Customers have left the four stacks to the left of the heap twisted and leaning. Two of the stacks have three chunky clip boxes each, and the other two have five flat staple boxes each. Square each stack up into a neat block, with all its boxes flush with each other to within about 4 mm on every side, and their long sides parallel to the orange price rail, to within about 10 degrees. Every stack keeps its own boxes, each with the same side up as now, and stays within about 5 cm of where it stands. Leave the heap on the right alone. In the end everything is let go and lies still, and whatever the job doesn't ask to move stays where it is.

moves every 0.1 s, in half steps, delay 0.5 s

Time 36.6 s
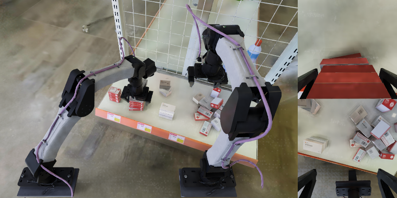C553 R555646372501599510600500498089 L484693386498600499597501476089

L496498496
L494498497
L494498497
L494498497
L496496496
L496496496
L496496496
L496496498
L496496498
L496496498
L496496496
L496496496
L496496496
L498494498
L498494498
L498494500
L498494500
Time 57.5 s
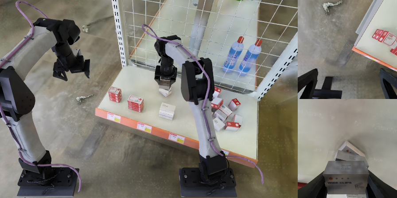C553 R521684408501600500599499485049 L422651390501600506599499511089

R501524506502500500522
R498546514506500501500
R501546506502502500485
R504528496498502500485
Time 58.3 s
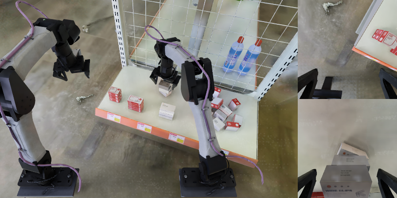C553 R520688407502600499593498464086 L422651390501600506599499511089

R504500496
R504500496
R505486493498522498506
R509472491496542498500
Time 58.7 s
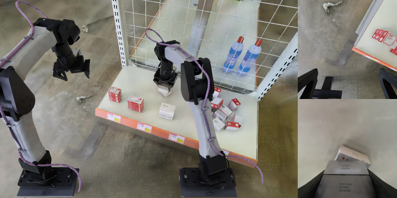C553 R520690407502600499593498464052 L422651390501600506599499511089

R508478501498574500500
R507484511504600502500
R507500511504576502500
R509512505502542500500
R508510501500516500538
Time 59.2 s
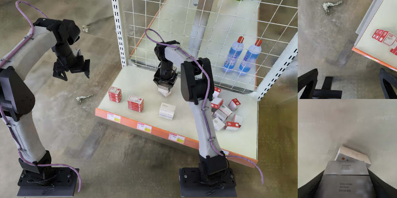C553 R520690407502600498592498461052 L422651390501600506599499511089

R510502499498506500539
R507522509504504502522
R504548518508504503500
R505544507504502502485
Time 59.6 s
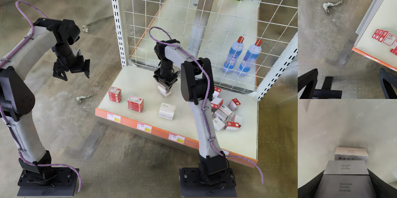C553 R519689407502600499573498432052 L422651390501600506599499511089

R508524501500504500485
R508506503500504500492
R508504501
R508504501
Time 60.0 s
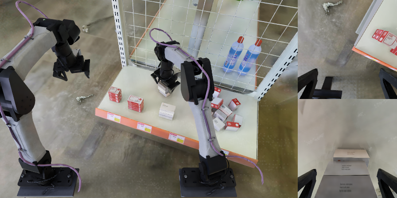C553 R519692407501600499571498430089 L422651390501600506599499511089

R508504499
R510504501
R510504501
R510504501
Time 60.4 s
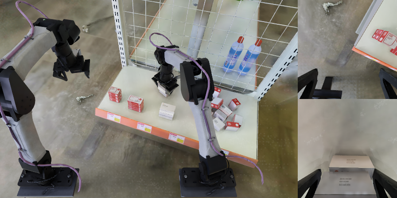C553 R519696407501600499571499430075 L422651390501600506599499511089

R508504499
R508504501
R506504499
R506504499
R506504499
R506504499
R506504499
R506504499
R504504498
R502504498
R500504498
R500504498
R500504498
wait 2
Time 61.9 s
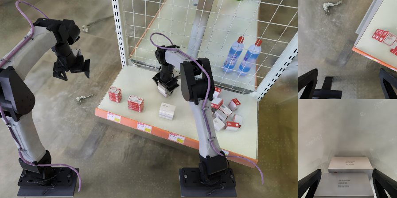C553 R519696407501600499570499429075 L422651390501600506599499511089

hold
R500500498500498500473
R500500498500498500473
R500498498500500500486
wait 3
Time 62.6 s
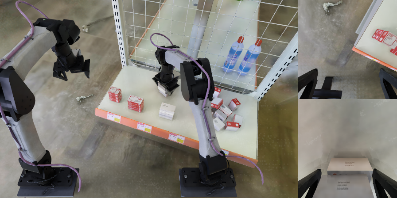C553 R519696407501600499570498429068 L422651390501600506599499511089

R502488496498486500506
R503480492496474498500
R502480496498452500500
R498480502500436500500
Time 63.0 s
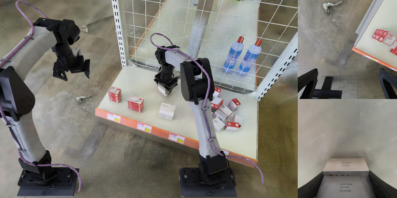C553 R519696407501600499570498429052 L422651390501600506599499511089

R497484508504420502500
R497488510504410504500
R499496508504436502500
R499502508504464502500
R497500506504486502538
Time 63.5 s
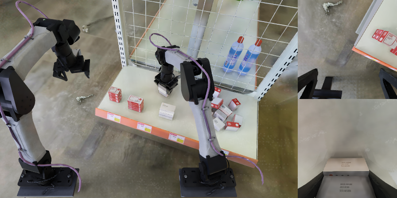C553 R520696406502600497578497438052 L422651390501600506599499511089

R499498506504496502538
R498480500500498500522
R501464494496498498500
R503428490494498499500
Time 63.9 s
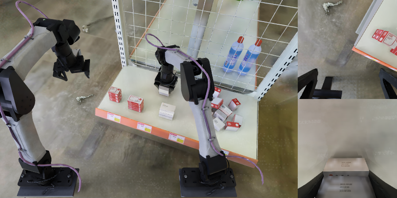C553 R522696406502600498594497467052 L422651390501600506599499511089

R504398485492498499500
R503392488496460500500
R503398488498420500500
R503434490498378500500
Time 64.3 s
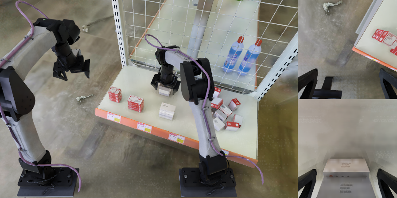C553 R522696406502600498595497470089 L422651390501600506599499511089

R502458498502350502500
R502484500502334500500
R500496500502326500500
R497524508504322500500
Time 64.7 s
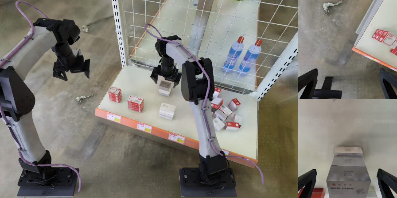C553 R522683407502600499597498477089 L422651390501600506599499511089

R496552515506322499500
R496562515506372501500
R496558517508424503500
R495532513506462503485
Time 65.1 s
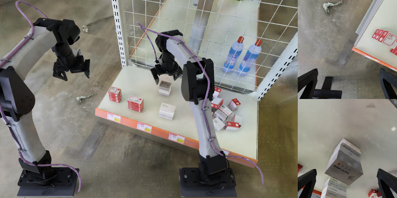C553 R524678409501600500591499542089 L422651390501600506599499511089

R497512506504480504485
R497496506504488504460
R498496504502492502460
R496494502502494502472
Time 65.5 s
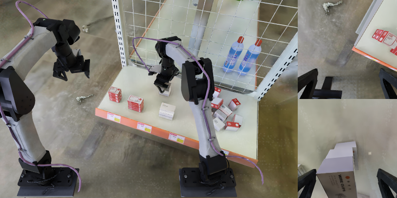C553 R525687412501600498540501592089 L422651390501600506599499511089

R496492504502496502492
R496492504502496502495
R498492504502496502495
R498492504502496502495
